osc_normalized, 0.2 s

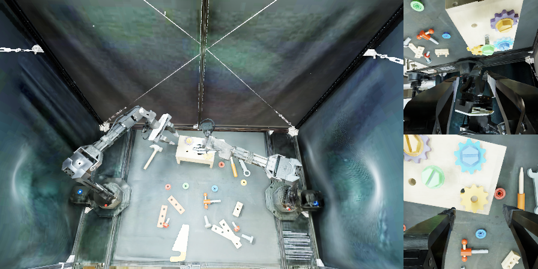R 208 -47 199, 26 -2 -96, 12 -99 5, 59. L 241 122 252, -24 -63 -74, 93 -37 1, 36. Camera -209 10 1240, 44 -2 -90, 1 -100 3

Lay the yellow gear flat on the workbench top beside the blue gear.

[0.000, -0.001, -0.004, 0.000, 0.000, 0.000, -1.00, 0.000, 0.000, 0.000, 0.000, 0.000, 0.000, -0.19]
